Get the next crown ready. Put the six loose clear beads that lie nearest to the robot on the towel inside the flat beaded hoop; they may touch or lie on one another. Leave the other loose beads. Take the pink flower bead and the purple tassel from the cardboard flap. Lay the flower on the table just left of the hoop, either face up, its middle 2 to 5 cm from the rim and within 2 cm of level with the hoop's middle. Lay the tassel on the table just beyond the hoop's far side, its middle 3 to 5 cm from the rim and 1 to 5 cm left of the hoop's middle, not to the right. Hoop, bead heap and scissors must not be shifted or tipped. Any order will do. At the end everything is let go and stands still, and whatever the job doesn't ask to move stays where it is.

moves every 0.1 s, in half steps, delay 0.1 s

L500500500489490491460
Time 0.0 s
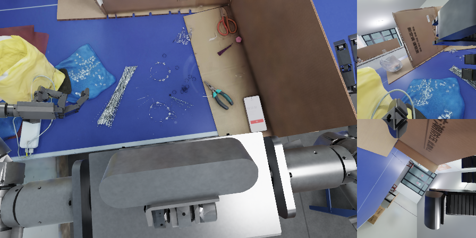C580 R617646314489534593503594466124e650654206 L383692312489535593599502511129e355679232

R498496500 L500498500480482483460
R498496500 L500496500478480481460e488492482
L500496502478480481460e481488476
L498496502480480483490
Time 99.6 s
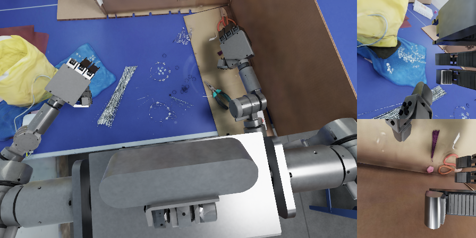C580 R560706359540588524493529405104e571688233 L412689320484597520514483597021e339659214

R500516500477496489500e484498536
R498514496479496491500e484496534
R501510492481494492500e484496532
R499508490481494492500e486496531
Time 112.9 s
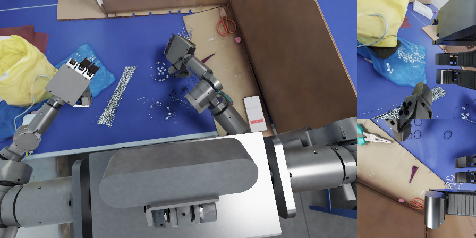C580 R510709351552585509525495403103e560684256 L412689320484597520514483597021e338658215

R508504501500498498500e504502500
R528514501496496498500e512506499
R553526498490496499500e518510498
R571534496488496499500e525514497
R581532498488492501500e531516498
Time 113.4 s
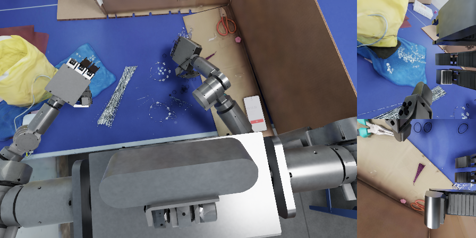C580 R518713351554584507528490405104e563686256 L412689320484597520514483597021e338658215

R585522496492488503500e535516496
R581510496498486504500e537516494
R577498499502484504500e535514496
R566486502508484503500e533512496
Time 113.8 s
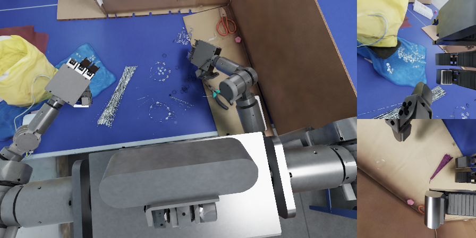C580 R537717350552585509538486408104e570689255 L412689320484597520514483597021e338658215

R554478502512486503500e529510495
R540480503510488503500e523508497
R522486501506494503500e512504499
R508494499e504502498
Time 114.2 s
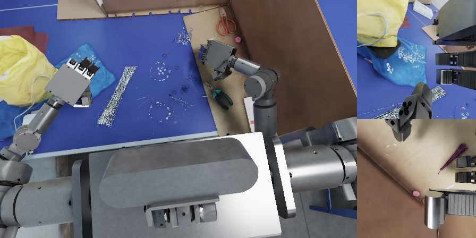C580 R547714351549585520547493412104e575691254 L412689320484597520514483597021e338658215

hold
hold
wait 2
R504506502e506502499
R513518506e514504498
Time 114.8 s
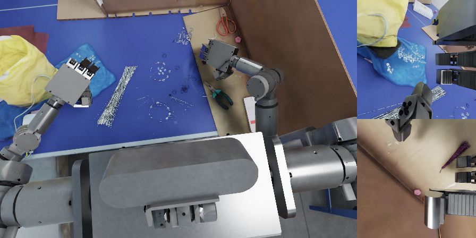C580 R548713351549585520547494412104e576691254 L412689320484597520514483597021e338658215

R513520506e516504498
R508510503e508502499
hold
hold
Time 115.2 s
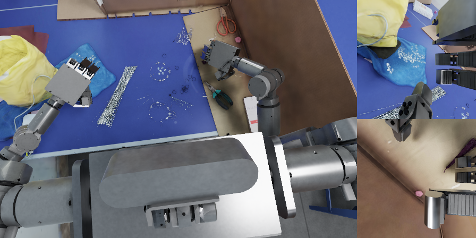C580 R550716352549585520547494412104e578692254 L412689320484597520514483597021e338658215

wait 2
R500502500
R500504500
hold
R500504500
R500504502
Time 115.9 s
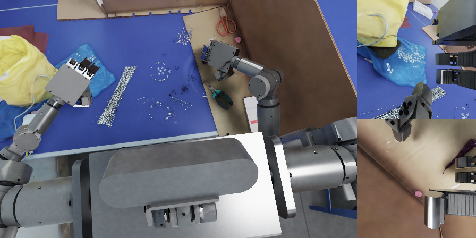C580 R550716352549585521547495412104e578692254 L412689320484597520514483597021e338658215

hold
R500504500
R500506500
hold
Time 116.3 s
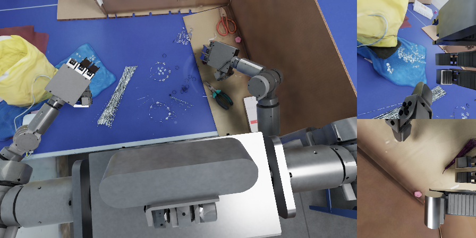C580 R550717352549585521547495412104e579692253 L412689320484597520514483597021e338658215

R500502500
R500504500
hold
R500504500
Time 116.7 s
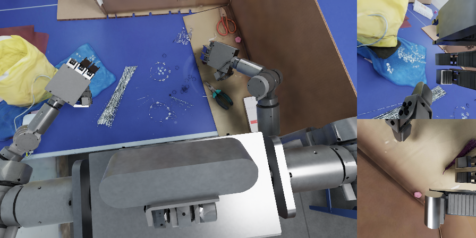C580 R550718352549585521547495412104e579692253 L412689320484597520514483597021e338658215

R500506500
R500506500
R500500500
R500500500
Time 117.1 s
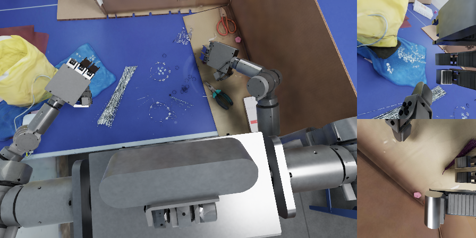C580 R550718352548585521547495412104e579692253 L412689320484597520514483597021e338658215

hold
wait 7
R494500499500502500500
R488502499500504500500
R482502498500508500500
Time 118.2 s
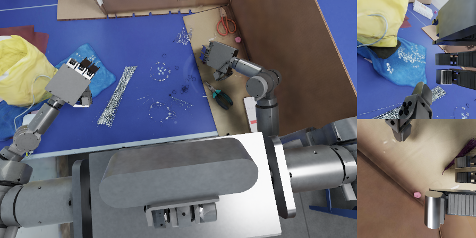C580 R549718352549585521546495411103e577692252 L412689320484597520514483597021e338658215

R476502497500512500500
R476502497500512500500
R476502497500510500500e489498489
R478500497500508500500e501502494
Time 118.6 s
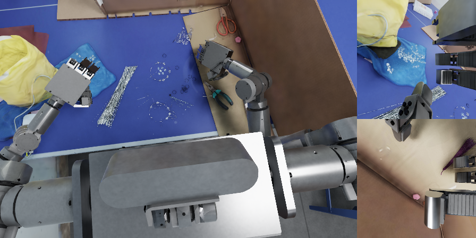C580 R544718352550585517539495408102e570689249 L412689320484597520514483597021e338658215

R486500498500506498500
R486500498500508500500
R486500498500508500500
R486500498e514506502
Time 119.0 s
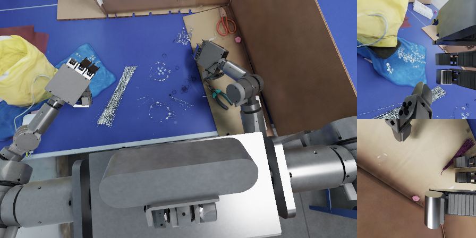C580 R541718352552584514534495406102e568689248 L412689320484597520514483597021e338658215

R488500499500504502500e523512507
R492502501500504498500
R490502501500504498500
R492500499e512506503
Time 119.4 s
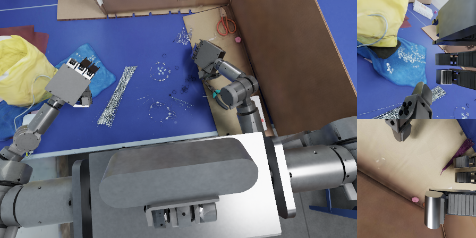C580 R538719352552584512530495405102e569689248 L412689320484597520514483597021e338658215

R494500499500504502500e521510507
R496500500
R494500499500502498500
R494500499500504500500
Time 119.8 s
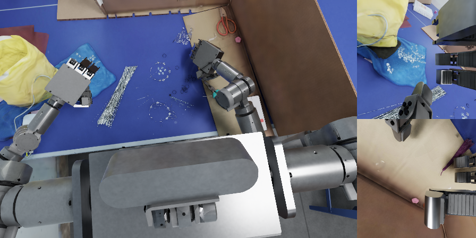C580 R537719351552585511528495404102e571690248 L412689320484597520514483597021e338658215

R494500499e513506508
R494500499e519508510
R498500502500502498500
R496500500
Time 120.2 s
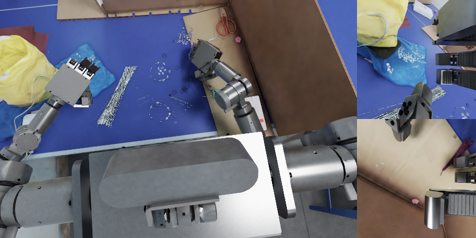C580 R535719351552585510526495404102e572690249 L412689320484597520514483597021e338658215

R494500499e509504505
R494500499500502500500e513506508
R496500500
R496500502500502500500
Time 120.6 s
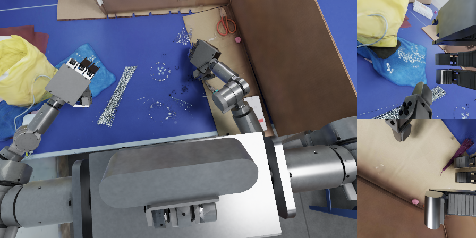C580 R534719351553584509525495403102e572691249 L412689320484597520514483597021e338658215

R496500502
R496500500500502500500
R496500500e509504505
Re517506510
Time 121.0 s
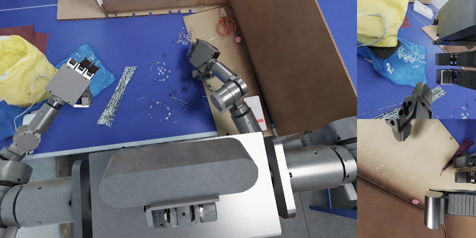C580 R533719351553585508523495403102e571690249 L412689320484597520514483597021e338658215

hold
hold
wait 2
R498490500
R500480500
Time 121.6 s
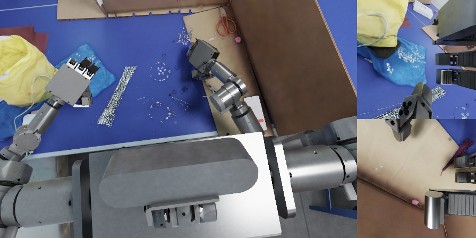C580 R533719351553584508523495403103e573691250 L412689320484597520514483597021e338658215

R502486500
R506494501500496500500
R506496501500494500500e528508515
R504496500500494500500e526508515
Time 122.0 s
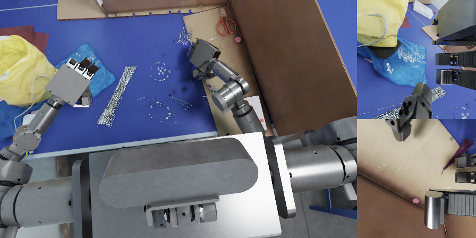C580 R534717351553584508525494403104e574691251 L412689320484597520514483597021e338658215

R506496503500494500500
R504498500500496500500
R504498500500496500500
hold
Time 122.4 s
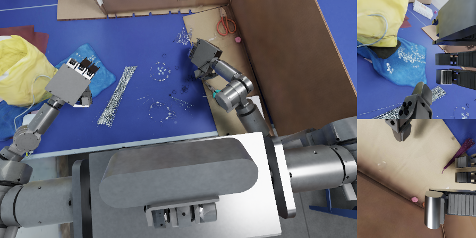C580 R535716351553584510529494404104e578692254 L412689320484597520514483597022e338658215

R502498502500496500500
R504498500
R506498501502496500500
R504498502500494500500
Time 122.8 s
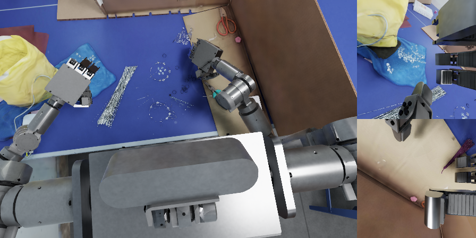C580 R536716351552584512531494405104e580693255 L412689320484597520514483597022e338658215

R504498502500494500500
R504498500
R504498500500496500500
R504498500500494500500
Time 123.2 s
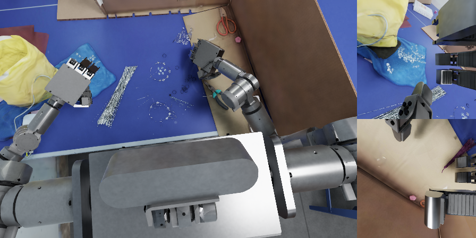C580 R536716351552584514535494406104e583693256 L412689320484597520514483597022e338658215

hold
hold
hold
hold
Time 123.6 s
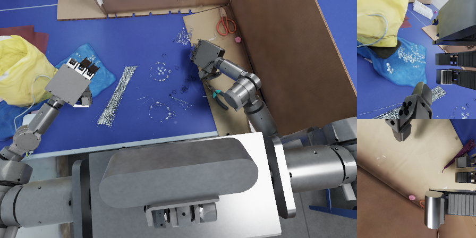C580 R537716351551584515537494407104e584693257 L412689320484597520514483597022e338658215

R502500502e498500500
R508502503498496500500e490498499
R514504504498494498500e480496496
R514504504498492500500e473494493
R512504503498488502500e468492494
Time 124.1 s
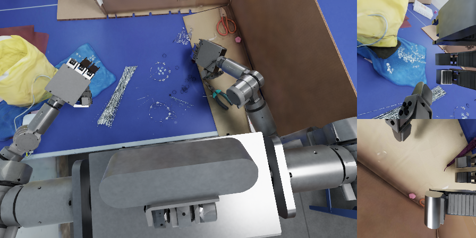C580 R539716352552584517540493409104e582693256 L412689320484597520514483597022e338658215

R506504501498488502500e468490494
R502500498500488502500e470490494
R500498498502490504500e476492495
R498498498502494504500e484494496
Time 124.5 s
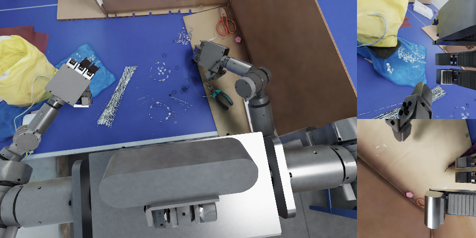C580 R541717352550584521548493413104e576691255 L412689320484597520514483597022e338658215

Re494498499
hold
hold
hold
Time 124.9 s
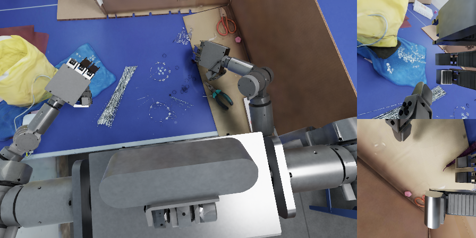C580 R541716352548584523550495414104e574691255 L412689320484597520514483597022e338658215

hold
R500502502
R498504502
R498504502
R498504504
R498504504498500500500e513504510
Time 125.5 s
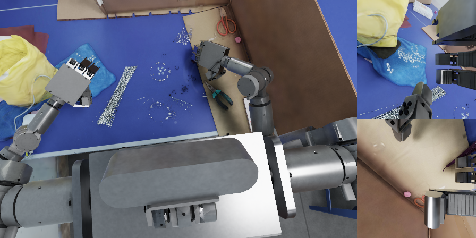C580 R540717352548585523550495414104e574691255 L412689320484597520514483597022e338658215

R498504502e515504508
R500504502
hold
R500504500
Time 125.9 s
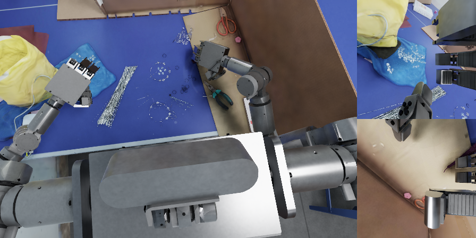C580 R541718353549585522550494413104e576691256 L412689320484597520514483597022e338658215

R500506500
R500504500
R500502502
R498504502
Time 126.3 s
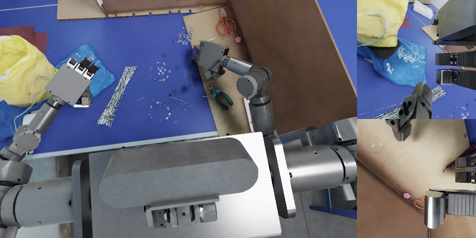C580 R540718353548585522550494414104e576691256 L412689320484597520514483597022e338658215

hold
R500504500
R500504500
R500506500
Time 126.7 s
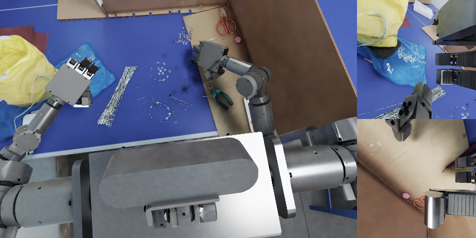C580 R540718353548585522550494414104e576691256 L412689320484597520514483597022e338658215

R502506500
R500500500
hold
hold
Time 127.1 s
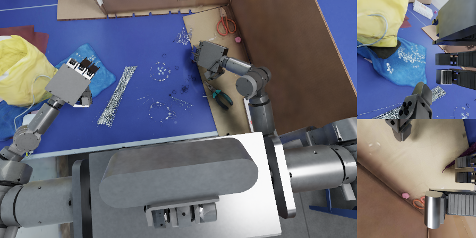C580 R539718353548585523550495414104e576691255 L412689320484597520514483597022e338658215

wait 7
R496500502500502500500
R492502503502504500500
R484502502502508500500
R478500501500512500500
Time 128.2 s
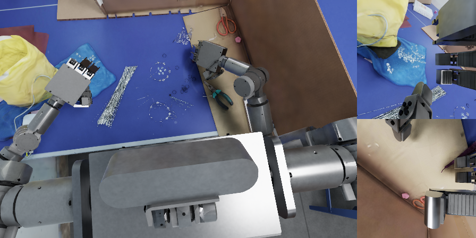C580 R538719354549585522548495412103e574691255 L412689320484597520514483597022e338658215

R475500503500512500500
R473500503500512500500e488496497
R478500501500510500500e502502502
R479500504502508498500
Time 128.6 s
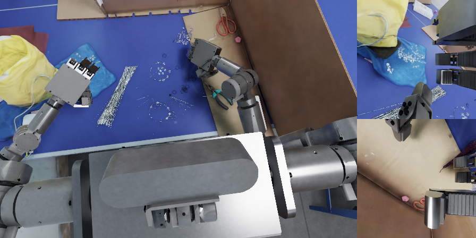C580 R532719354550585517539495408103e568688252 L412689320484597520514483597022e338658215

R475500503500512500500
R478500499500510500500
R476500499500510500500e502502504
R472502501500512500500e505504509
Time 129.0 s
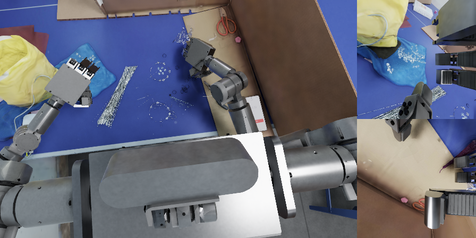C580 R528719354551585513532495405103e563686251 L412689320484597520514483597022e338658215

R479502504502508496500
R480502500500508498500
R478502499500508500500
R480502500500506502500e509504511
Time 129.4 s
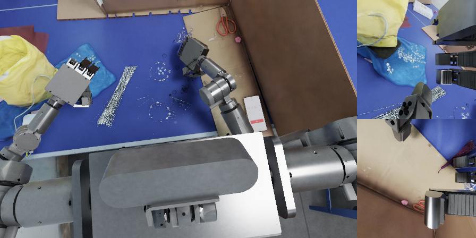C580 R523719355553584510525495403103e562685251 L412689320484597520514483597022e338658215

R484502500500506500500e522512519
R488502503
R488502501500504498500
R486502500
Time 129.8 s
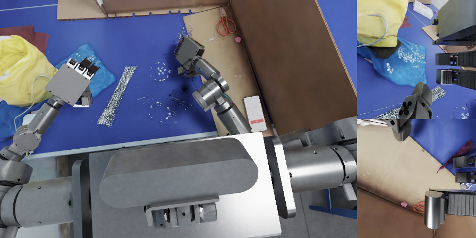C580 R519720355553584508521495402102e562686253 L412689320484597520514483597022e338658215

R486502500500502502500e503502506
R488502499500504502500e505502507
R492500501
R494500499
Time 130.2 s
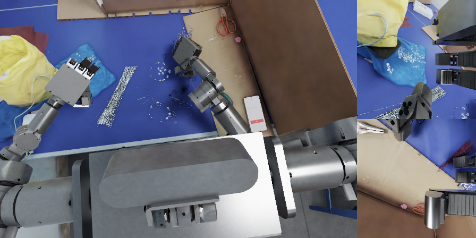C580 R517720355553585506519495402102e561685254 L412689320484597520514483597022e338658215

R494500499
R492500499
R492500499500502500500
R494500501
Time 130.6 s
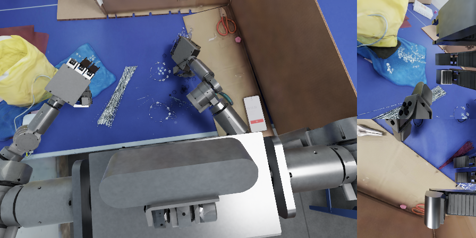C580 R515720355553585506518495402103e560684254 L412689320484597520514483597022e338658215

R494502499
R494502499
R494500499
R496500500500502500500
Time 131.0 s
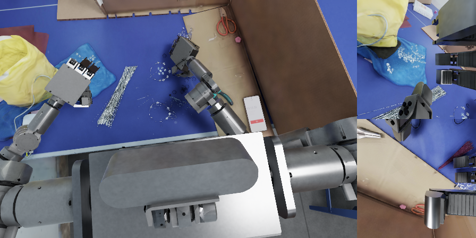C580 R514720355553584506518495402102e559683254 L412689320484597520514483597022e338658215

R496500500
R494500499
R494500499
R494500499
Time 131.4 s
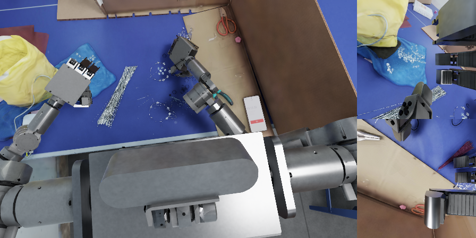C580 R513720355553584505517495402103e558683253 L412689320484597520514483597022e338658215

R494502499500502500500
R496502500
R496500500
hold
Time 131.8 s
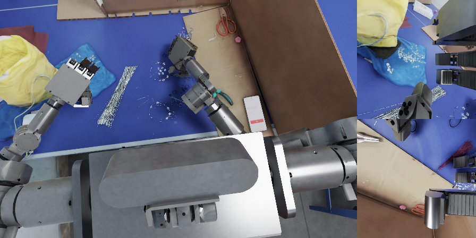C580 R512720355554584505516496401102e557682253 L412689320484597520514483597022e338658215

hold
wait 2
R500490500
R500478500498502502500
R506484501500494502500
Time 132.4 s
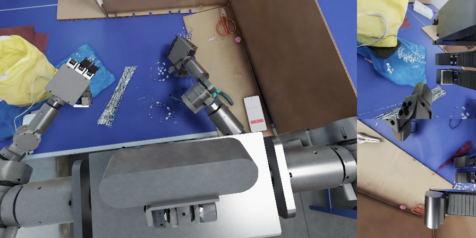C580 R512719354554584503515494401104e557683254 L412689320484597520514483597022e338658215

R512494499500488500500
R512500497500488500500
R510498499500488502500
R506498501500494502500e526514515
